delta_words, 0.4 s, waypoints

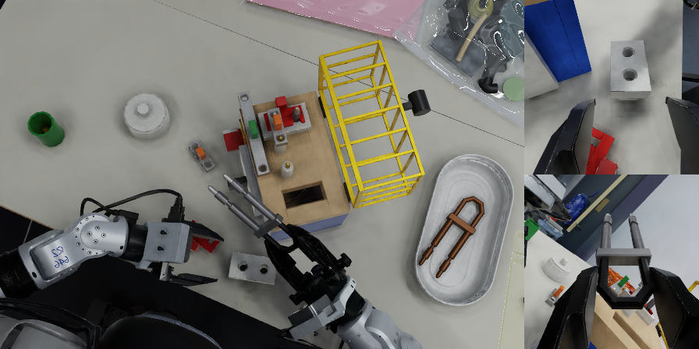R 25 790 125, -67 -31 67, 65 -68 33, 37. L -69 890 113, 88 46 -13, -14 0 -99, 52. Camera 940, 0 97 26, 100 0 0

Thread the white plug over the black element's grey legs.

R left 5 near 4 tipaway 11 cw 6 tipleft 7 close 37 L right 1 down 2 near 3 tipaway 0 open 1
